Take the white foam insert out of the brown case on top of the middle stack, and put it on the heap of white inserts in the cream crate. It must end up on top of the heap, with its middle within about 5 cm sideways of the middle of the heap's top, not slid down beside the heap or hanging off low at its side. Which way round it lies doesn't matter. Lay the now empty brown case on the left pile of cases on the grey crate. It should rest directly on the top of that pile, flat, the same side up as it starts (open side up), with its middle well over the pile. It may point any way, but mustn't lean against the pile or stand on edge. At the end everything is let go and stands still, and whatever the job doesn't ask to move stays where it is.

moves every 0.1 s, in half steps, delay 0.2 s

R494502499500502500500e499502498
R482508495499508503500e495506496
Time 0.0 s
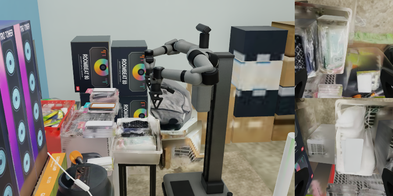C520 R505664748500600500508500400089e556600814 L513662654497600497512498401089e579600603

R462514489498516508500e488512493
R440522481496522512500e481516486
R426526474495524518500e474518481
R415528467495526522500e465520475
R409528458498524527500e458518468
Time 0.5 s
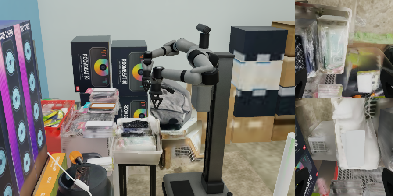C520 R497668746495600500496500400089e553602812 L513662654497600497512498401089e579600603

R403530453501520531500e451514460
R401524445502512537500e448506455
R402514439505506544500e446500449
R407502433507500548500e447494446
R414490429508492550500e450488444
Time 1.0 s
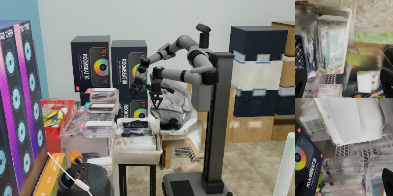C520 R474677737470595504478498402089e543605804 L513662654497600497512498401089e579600603

R419476429509486551500e454482444
R432468427508480550500e459478448
R446464430506478546500e467478452
R461464439506478539500e474480460
R473468451505482530500e482484469
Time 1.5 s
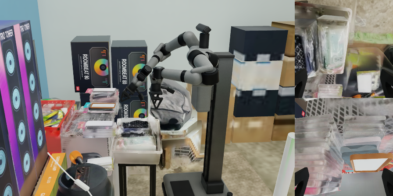C520 R456675723434575506488498401089e533602792 L513662654497600497512498401089e579600603

R484478468503488519500e490490480
R494490483501494509500e495496492
R498498494
hold
R500500496
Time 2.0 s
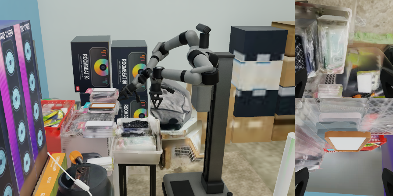C520 R451670715422562501498500400089e529599786 L513662654497600497512498401089e579600603

R500500496
R500498496
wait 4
R491518501499498510500
R479534501500498519500
R491536501500500512500
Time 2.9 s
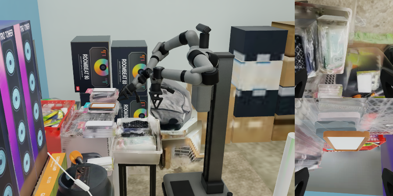C520 R450670714420560501499500400089e529600786 L513662654497600497512498401089e579600603

R499540498499500503500
R490530495499500506500
R485528498500500507500
R497524499
R498518497
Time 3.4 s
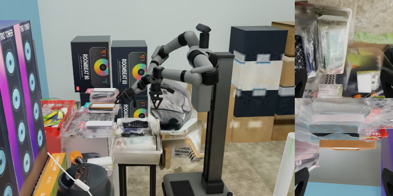C520 R446676715414551500500501400089e528606783 L513662654497600497512498401089e579600603

R493514497
R493518500498500501500
R494514499
R496514500
R494512499
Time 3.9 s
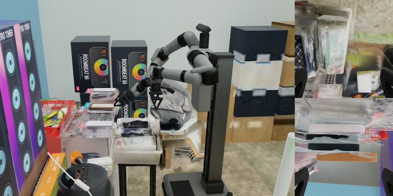C520 R444680715413550500501501400089e528609781 L513662654497600497512498401089e579600603

R496510498
R497512499
R497510499
R500506500
hold
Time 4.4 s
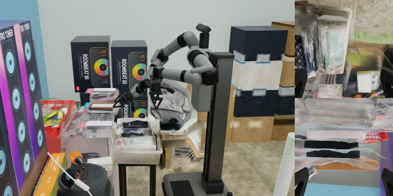C520 R443682715413550500501501400089e528611780 L513662654497600497512498401089e579600603

hold
hold
hold
hold
hold
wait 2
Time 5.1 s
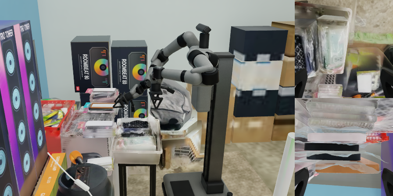C520 R443683715413550500501501400089e528611780 L513662654497600497512498401089e579600603

R500500500498500501477
R500500500498500501477
R500500500500502500487
R500500500500500500491
R500500500500500500491
R500500500500500500491
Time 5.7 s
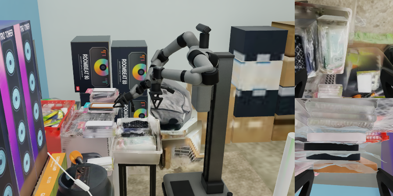C520 R443683715413550500500500400076e528611781 L513662654497600497512498401089e579600603

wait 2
R500488500
R500476500
R533458503489500502490
R560444516482500505490
R580446525476498503490
R579450530475500502490
R575444528472498504490
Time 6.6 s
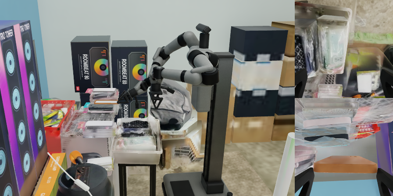C520 R452675713413549492503489401076e531607787 L513662654497600497512498401089e579600603

R577442520470496505490
R579446523469496503490
R581448522469496503490
R582448524471496502490
R583454523469496501490
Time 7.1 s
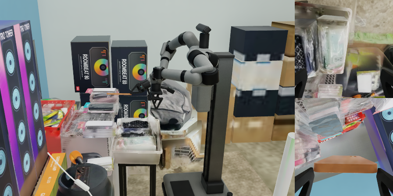C520 R473661717412542477506463407076e543599800 L513662654497600497512498401089e579600603

R562464519476496499490
R539480516486498500490
R524486511490500499490
R523490507492500498490e507480500
R518490505493500500490e503478498
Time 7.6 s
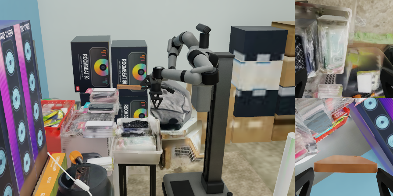C520 R488652720413536466510445417076e554593807 L513662654497600497512498401089e579600603

R508486505
R504486502496498505490
R509494503
R509494503496500500490
R509494503
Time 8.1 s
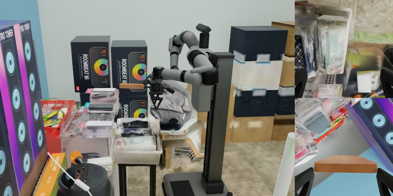C520 R492650720414535463510441420076e555590807 L513662654497600497512498401089e579600603

R509494503496500500490e498484494
R507494503e496482493
R496492500
R494492499
hold
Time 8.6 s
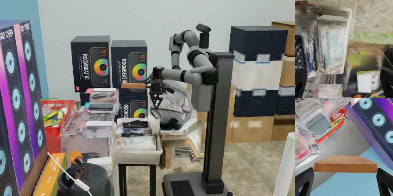C520 R495649721414534463509438422076e556588807 L513662654497600497512498401089e579600603

hold
R498508504497498499490e500504500
R499532506493498497490e499520503
R503564515489498490490e500542507
R513602525485498484490e505562511
R527620530481498481490e510572512
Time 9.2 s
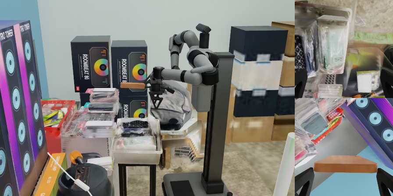C520 R494651721414532460511435425076e556590807 L513662654497600497512498401089e579600603

R540632541480500480490e519576511
R553630542482502479490e526574512
R558616542484504482490e530564509
R555594534488502484490e526550507
R541562523494502490490e519530504
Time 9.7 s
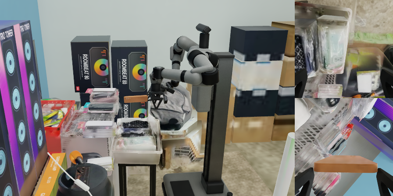C520 R499677729418534453504422437076e558606810 L513662654497600497512498401089e579600603

R519528511e508512502
R505508504
R500502504
hold
hold
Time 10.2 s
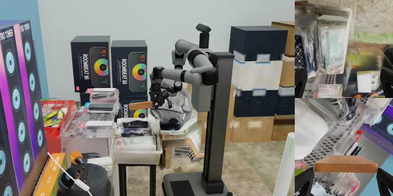C520 R506688732420537452498420441076e562613810 L513662654497600497512498401089e579600603

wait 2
R494512502487502494490
R487524501475502490490
R489536498470502486490
R495536492467502486490
R492532491465502487490e553566509
R496536493466504484490
R515548493466504481490
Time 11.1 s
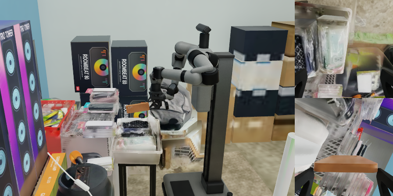C520 R499692733421530447493409460076e564619810 L513662654497600497512498401089e579600603

R516550492465504479490
R500536488464506485490
R486528483464506488490
R491522494466506491490
R503514498465506494490e582572443
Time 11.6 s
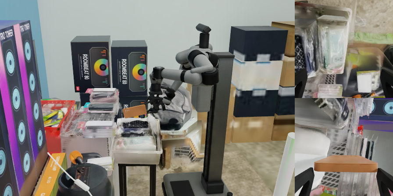C520 R495698733421521443483402488076e581638808 L513662654497600497512498401089e579600603

R511514502467508493490e582566435
R516520499466508491490
R511514498480504494490
R503504498492502498490e516514480
R501496497e508506490
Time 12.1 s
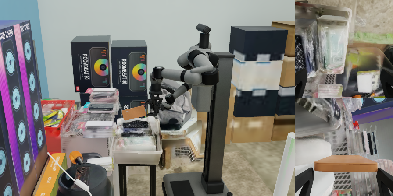C520 R494702734418510443478404515076e596653796 L513662654497600497512498401089e579600603

R500496496
R510488494501498494490
R513474494501496490490
R515466497501498487490e537486510
R514472500503498486490e541488505
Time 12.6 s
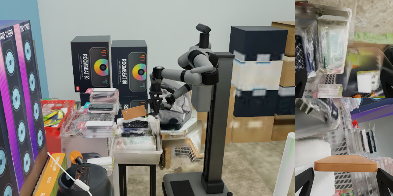C520 R494700734418509443477404518076e599654794 L513662654497600497512498401089e579600603

R516486495498500489490
R510500494
R503504498
hold
hold
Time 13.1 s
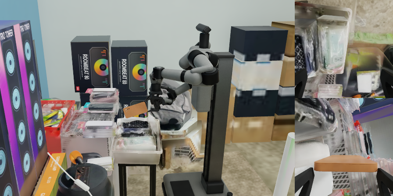C520 R496694734419514443471406517076e604652795 L513662654497600497512498401089e579600603

hold
hold
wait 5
R507480474501490513490
R513460446502480525490
R507440426502476532490
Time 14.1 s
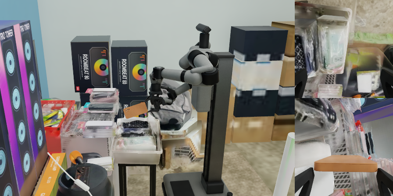C520 R497695733420515442471406516076e604652795 L513662654497600497512498401089e579600603

R488426429505478534490
R471414426509480537490
R464414426514482536490e464530471
R451412427519486533490e458532465
R443414430522492531490
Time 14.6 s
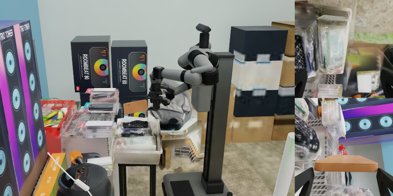C520 R497682717429502429492401506076e598655793 L513662654497600497512498401089e579600603

R435412435525496532490
R427414442527500530490
R423416447529502527490
R423418447530504524490
R422420453531506523490e404490488
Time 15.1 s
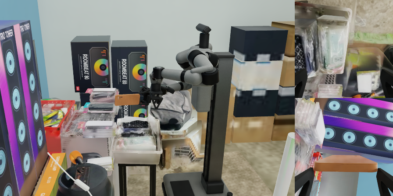C520 R483665700433503426514402484076e585660786 L513662654497600497512498401089e579600603

R421422455533508522490e400482488
R449452476521506515490
R479472490505502508490
hold
R502504499
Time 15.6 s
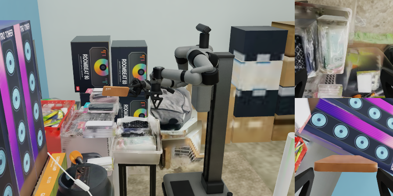C520 R467650691428509431526411462076e567659783 L513662654497600497512498401089e579600603

hold
hold
hold
hold
hold
hold
